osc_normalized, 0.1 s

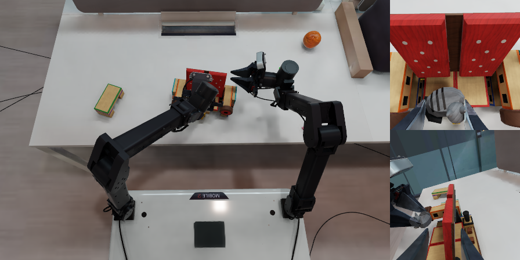R 460 -101 170, 16 99 0, 96 -15 -24, 37. L 394 28 135, 69 -12 -72, -17 -99 0, 44. Camera -42 57 907, 36 -1 -93, -1 -100 1

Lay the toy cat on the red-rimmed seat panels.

[0.000, 0.000, 0.000, 0.000, 0.000, 0.000, 0.15, 0.022, -0.018, -0.057, 0.000, -0.003, -0.005, 1.00]
